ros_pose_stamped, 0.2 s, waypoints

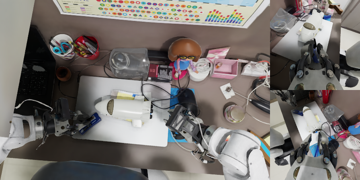R 325 -156 180, 38 73 -56, 88 -47 -1, 22. L 302 122 100, 27 -89 -37, -93 -34 14, 8. Camera 203 -59 1029, 23 2 -97, 9 -100 0
right_pose: {position: {x: 0.3250, y: -0.1564, z: 0.1803}, orientation: {x: -0.758, y: -0.453, z: -0.399, w: 0.246}}
right_gripper: {position: 0.0220}
left_pose: {position: {x: 0.3017, y: 0.1219, z: 0.1004}, orientation: {x: 0.698, y: -0.442, z: 0.426, w: 0.369}}
left_gripper: {position: 0.0082}

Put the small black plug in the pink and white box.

right_pose: {position: {x: 0.3093, y: -0.1063, z: 0.1782}, orientation: {x: -0.710, y: -0.515, z: -0.383, w: 0.289}}
right_gripper: {position: 0.0221}
left_pose: {position: {x: 0.2963, y: 0.0792, z: 0.1173}, orientation: {x: 0.619, y: -0.473, z: 0.459, w: 0.427}}
left_gripper: {position: 0.0015}
